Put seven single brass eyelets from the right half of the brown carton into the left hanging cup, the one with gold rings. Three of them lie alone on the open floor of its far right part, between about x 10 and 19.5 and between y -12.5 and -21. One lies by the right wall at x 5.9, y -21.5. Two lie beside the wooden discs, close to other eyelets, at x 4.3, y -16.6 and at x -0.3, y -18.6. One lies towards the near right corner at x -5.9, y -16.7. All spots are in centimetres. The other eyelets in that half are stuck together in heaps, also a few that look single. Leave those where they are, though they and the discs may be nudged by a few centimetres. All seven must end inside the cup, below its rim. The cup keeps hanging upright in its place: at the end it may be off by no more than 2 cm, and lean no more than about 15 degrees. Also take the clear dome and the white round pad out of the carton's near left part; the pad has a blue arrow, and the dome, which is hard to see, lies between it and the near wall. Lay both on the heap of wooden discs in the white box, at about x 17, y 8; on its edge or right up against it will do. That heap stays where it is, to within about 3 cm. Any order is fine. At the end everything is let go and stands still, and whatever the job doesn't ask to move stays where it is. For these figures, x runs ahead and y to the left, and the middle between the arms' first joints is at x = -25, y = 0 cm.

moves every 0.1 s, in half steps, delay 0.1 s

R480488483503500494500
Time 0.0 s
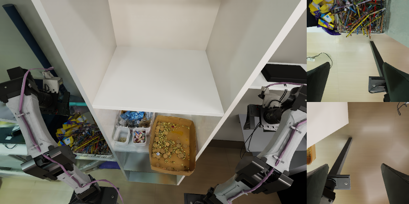C550 R620644333504589545600500493087 L395639351495586550600507499087

R461474464505500491500
R462468467508500489500
R458468454508504485490
R453486443502506488490
R454498439497508490494
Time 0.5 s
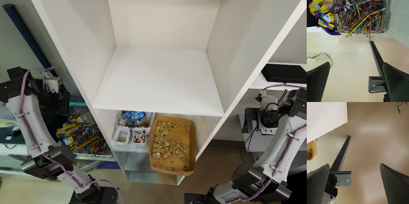C550 R614643326506589545600497494081 L395639351495586550600507499087

R456500437500510488492
R454502435500512488492
R455504431500512488495
R455510431500512488492
R457516431499510490493
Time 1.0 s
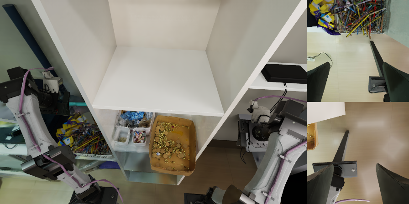C550 R602645311513590541599491490067 L395639351495586550600507499087

R459520432499510490500
R459524434499508490492
R459528432499508492492
R459532432501506492495
R458538438501502496490
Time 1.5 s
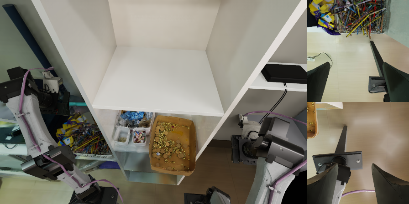C550 R593651299517590540599487489055 L395639351495586550600507499087

R453544445500496498490
R454546451500494500494
R452552465501488504489
R448558479501484508489
R455550490503484508494
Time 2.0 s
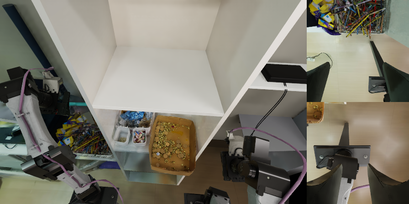C550 R582661289511590542599487501038 L395639351495586550600507499087

R453546504507486511489
R450548513506486513489
R451546515504488513493
R454546524503496510495
R455546536501502508495
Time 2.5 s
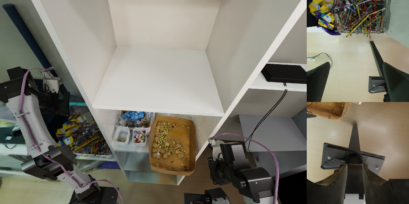C550 R571673291496590542598494521024 L395639351495586550600507499087

R454548540499504508500
R472534528495508505500
R474536531496512501500
R470540542500512502500
R465550550498512500500
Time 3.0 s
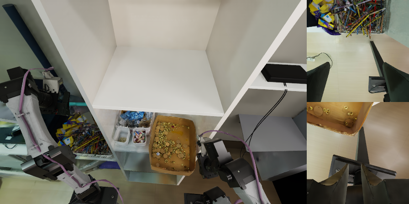C550 R563682299491591541597499524020 L395639351495586550600507499087

R479538533496512497500
R479538533500516498500
R474542543506518501500
R469548550506520501500
R474560545502524498500
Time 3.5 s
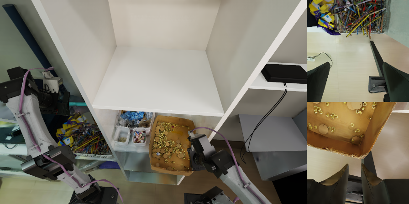C550 R555691308492591541598500518020 L395639351495586550600507499087

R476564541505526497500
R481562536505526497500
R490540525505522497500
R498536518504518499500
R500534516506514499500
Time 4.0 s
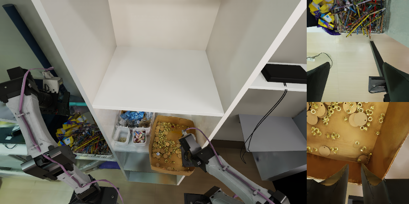C550 R550704315498591541600499508020 L395639351495586550600507499087

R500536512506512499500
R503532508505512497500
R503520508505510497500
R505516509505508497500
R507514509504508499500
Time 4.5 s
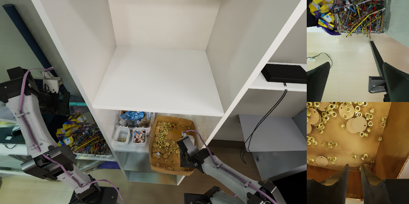C550 R550711316500590543600499502020 L395639351495586550600507499087

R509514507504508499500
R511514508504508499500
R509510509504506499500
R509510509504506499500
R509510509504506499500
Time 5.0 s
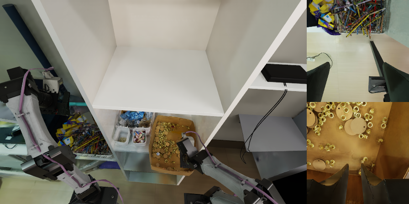C550 R550714316500590543600499501020 L395639351495586550600507499087

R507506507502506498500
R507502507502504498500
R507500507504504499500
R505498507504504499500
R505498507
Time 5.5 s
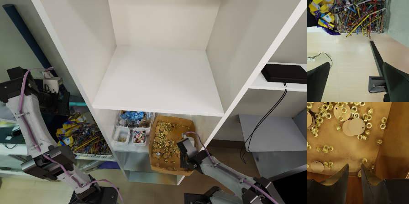C550 R550716316501591542600499501020 L395639351495586550600507499087

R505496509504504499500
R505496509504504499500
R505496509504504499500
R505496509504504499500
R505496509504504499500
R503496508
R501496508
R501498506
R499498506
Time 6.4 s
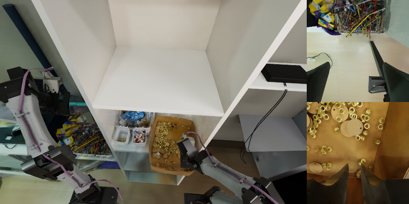C550 R551715317502590543600498500020 L395639351495586550600507499087

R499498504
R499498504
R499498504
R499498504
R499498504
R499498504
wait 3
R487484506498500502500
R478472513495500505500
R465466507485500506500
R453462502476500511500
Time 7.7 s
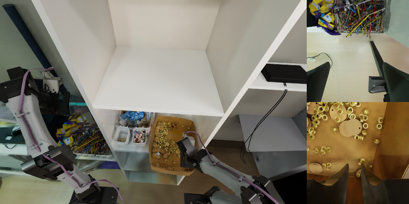C550 R551714317504591541600496498020 L395639351495586550600507499087

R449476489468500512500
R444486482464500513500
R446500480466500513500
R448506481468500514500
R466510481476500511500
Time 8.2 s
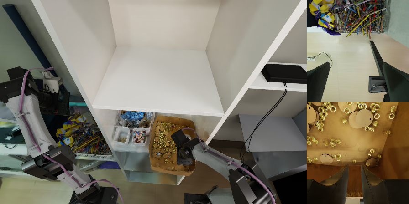C550 R546713315505598520600496496020 L395639351495586550600507499087

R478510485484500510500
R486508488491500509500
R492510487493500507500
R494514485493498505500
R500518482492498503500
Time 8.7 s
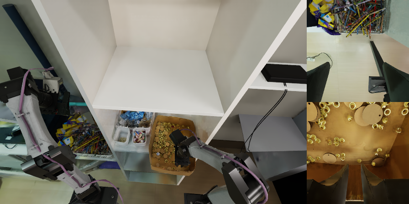C550 R544716313503599514600498495020 L395639351495586550600507499087

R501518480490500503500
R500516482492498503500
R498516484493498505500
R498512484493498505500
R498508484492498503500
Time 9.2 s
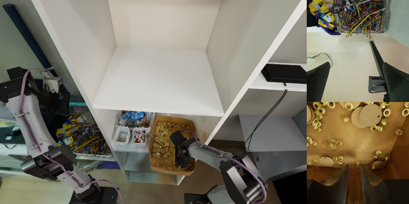C550 R545718313503599513600498494020 L395639351495586550600507499087

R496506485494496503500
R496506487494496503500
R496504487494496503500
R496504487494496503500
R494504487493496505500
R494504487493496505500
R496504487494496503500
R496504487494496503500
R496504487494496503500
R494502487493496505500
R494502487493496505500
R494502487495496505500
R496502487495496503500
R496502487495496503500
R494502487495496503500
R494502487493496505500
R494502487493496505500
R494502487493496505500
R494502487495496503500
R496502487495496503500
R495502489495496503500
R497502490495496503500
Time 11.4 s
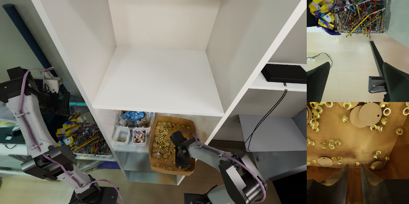C550 R545719312503599512600498494020 L395639351495586550600507499087

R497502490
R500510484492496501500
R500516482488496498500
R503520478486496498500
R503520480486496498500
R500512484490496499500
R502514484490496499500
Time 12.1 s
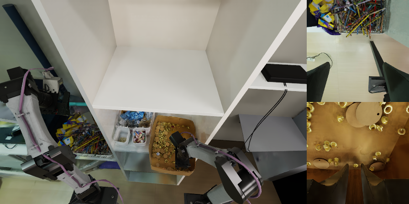C550 R545721310505600506600495494020 L395639351495586550600507499087

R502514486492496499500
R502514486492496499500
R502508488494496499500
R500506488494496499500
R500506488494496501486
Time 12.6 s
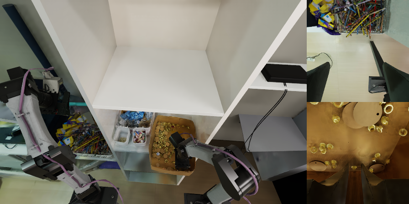C550 R546723310506600504600494494020 L395639351495586550600507499087

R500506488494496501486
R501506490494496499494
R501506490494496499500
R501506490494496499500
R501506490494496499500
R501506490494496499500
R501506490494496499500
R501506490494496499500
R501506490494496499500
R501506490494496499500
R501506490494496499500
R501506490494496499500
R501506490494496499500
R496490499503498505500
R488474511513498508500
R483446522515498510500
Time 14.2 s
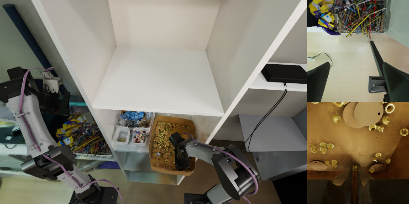C550 R545722310505600504600495494008 L395639351495586550600507499087

R480422530513498510500
R458420539513498508500
R434426555519498511500
R428436551517500510500
R424448540513500506500
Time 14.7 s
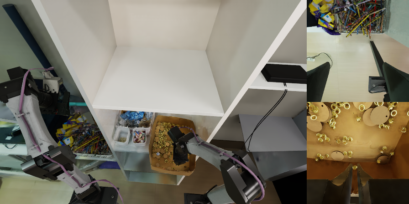C550 R539711316500599512600500494008 L395639351495586550600507499087

R420458535512502504500
R421464533512502502500
R422460536514504504500
R422456536515504506500
R420452537517504506500
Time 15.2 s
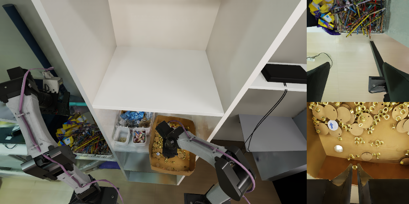C550 R525705322497598519600504495008 L395639351495586550600507499087

R444464527512504504500
R442464524512504504500
R436462525514504504500
R417456529517504508500
R442464522513504506500
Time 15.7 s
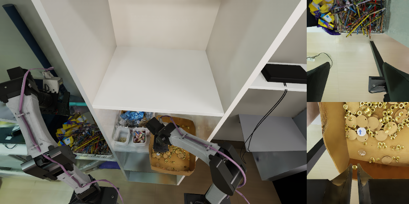C550 R510698328493596527599509495008 L395639351495586550600507499087

R443466520513504506500
R434464523513504506500
R416458527515502506500
R439468518511502506500
R441470520513504506500
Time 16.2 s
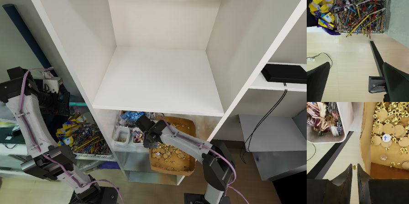C550 R499694331489594533599513494008 L395639351495586550600507499087

R432470523515504506500
R414464526517504508500
R410466526517504510500
R411468528517504510500
R411470528517504510500
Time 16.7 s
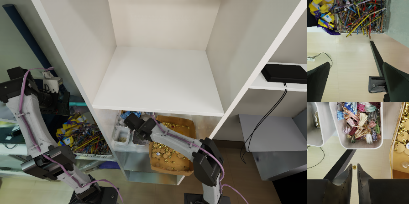C550 R484690336485590541598519494008 L395639351495586550600507499087

R409476528515506510500
R407480528515506510500
R410482526513506510500
R425504534498510514500
R438522542483514518500
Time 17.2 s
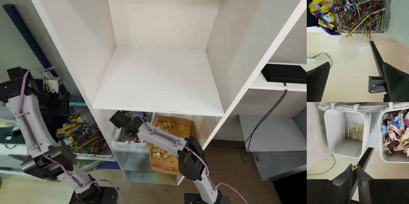C550 R466688342479585548596527493008 L395639351495586550600507499087

R460522529482510514500
R470538528477512517500
R468542528475512521500
R469530520479508517500
R468536514481506518500
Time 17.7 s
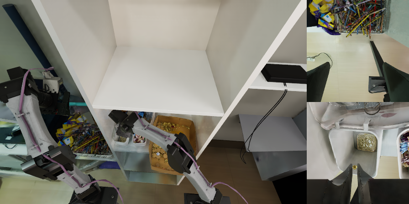C550 R460697349477589539593532481008 L395639351495586550600507499087

R462534509485506518500
R465520503490504515512
R478512499491502509512
R482494500497500508509
R484484502499498508500
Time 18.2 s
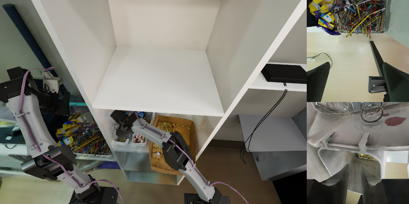C550 R457705350474591533590535475019 L395639351495586550600507499087

R486484502499498506500
R486484502501498506500
R495454489506494503500
R508424475512490498500
R520394460523486493500
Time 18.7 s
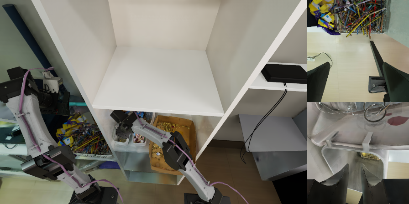C550 R457704350474591533590535475019 L395639351495586550600507499087

R526364455536482491500
R539368455544480488500
R554396463547482482500
R576442490535488481500
R589472512523492479500
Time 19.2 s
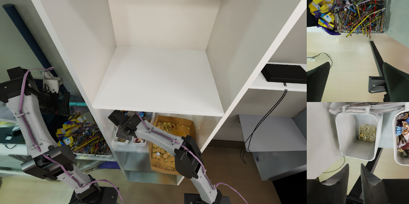C550 R465687343477585548594532490019 L395639351495586550600507499087

R592486523517492482500
R569482524514494488500
R572476522512494489500
R574472518509494491500
R586474520509494491500
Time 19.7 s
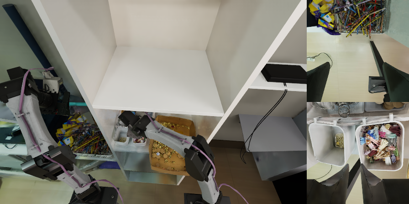C550 R479689346484585551597523493019 L395639351495586550600507499087

R564470517509494495500
R563476513507492493500
R567484509505492493500
R578488509505492493500
R581492513503492492500
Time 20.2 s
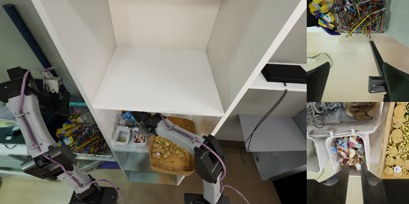C550 R496690351490585552598516492019 L395639351495586550600507499087

R579494513503490492500
R575500512501488492500
R573508510501488492500
R571510510501488492500
R570512508501488492500
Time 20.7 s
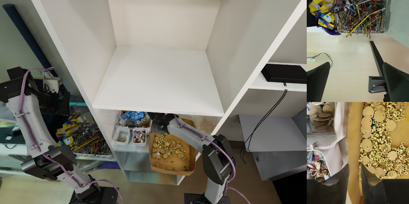C550 R512694356495586551599511492019 L395639351495586550600507499087

R569514510501488492500
R569516510501488494500
R570516508501488494500
R570518506501488492500
R568520505501486492500
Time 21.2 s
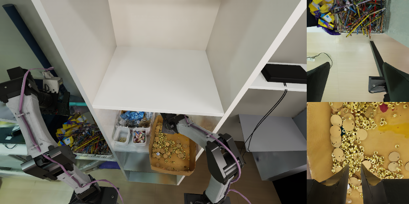C550 R528701359500587550600505492019 L395639351495586550600507499087

R566520505501486492500
R562526503499486494500
R555528499499488494500
R543528498497488494500
R533528494497488495500
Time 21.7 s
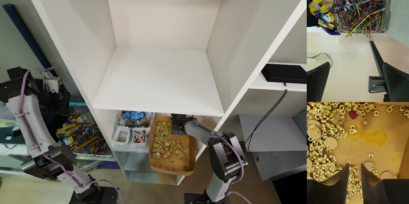C550 R543709361504587549600499493019 L395639351495586550600507499087

R519518497496488497500
R511526491494490497500
R505530491494490497500
R504536488492492499500
R504534486490492499500
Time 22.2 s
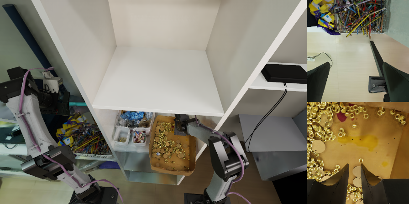C550 R547712362505587549600497496019 L395639351495586550600507499087

R504528488492494499500
R501526490494494499500
R501522490494494499500
R501524490494494499500
R501524492496494499500
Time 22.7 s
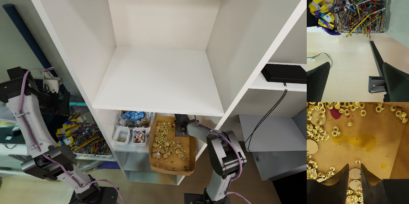C550 R549716362505588547600496496019 L395639351495586550600507499087

R499520492496494499500
R499516490496494499500
R497512492496494501500
R497510492496494501500
R497510492496494501500
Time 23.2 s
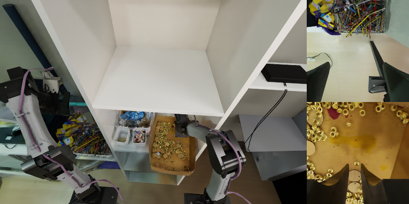C550 R549718362505588547600496496019 L395639351495586550600507499087

R497510492496494499500
R497510492496494499500
R497510492496494499500
R495510491496494499500
R497510492496494501500
R497508492
R497508494
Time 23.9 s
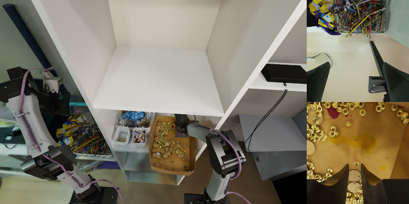C550 R549718361505588547600496497019 L395639351495586550600507499087

R497506494
R497506494
R497506494
R497506494
R497506494
R497504495
R498504498
hold
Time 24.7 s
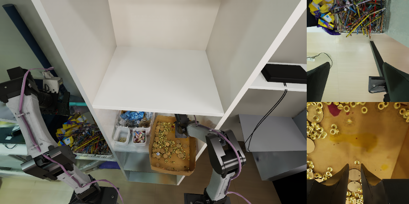C550 R549718361504589546600497499019 L395639351495586550600507499087

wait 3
R502510502500502498500
R503518505501504496500
R504516503
R505516497496504497500
R505512495496504497500
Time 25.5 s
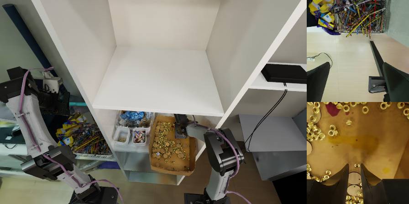C550 R549721361504589545600496499019 L395639351495586550600507499087

R505514495497504495500
R505516493495504495500
R505522491493504495500
R505520491493504495500
R505518491495504495500
R505518491495504495487
R505518491495504495487
R503518490492504497494
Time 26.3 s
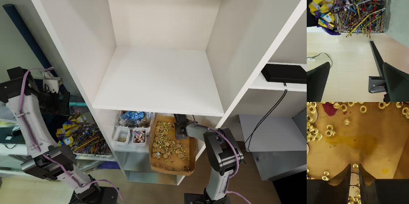C550 R549722361506589545600494498010 L395639351495586550600507499087

R501518490492502499500
R499518490492502499500
R499518490492502499500
R499518490492502499500
R499518490492502499500
R499518490492502499500
R499518490492502499500
R499518490492502499500
R499518490492502499500
R499518490492502499500
R499518490492502499500
R496488499502500502513
R494456511512500504513
R493434519516500504509
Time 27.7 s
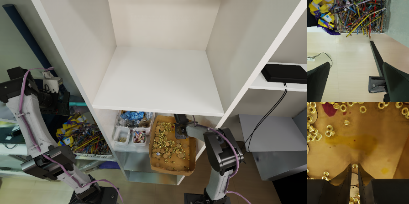C550 R549722361505589545600495499015 L395639351495586550600507499087

R490410529518500504500
R488408529517500506500
R483412536519500509500
R486442526513500506500
R492470517508500503500
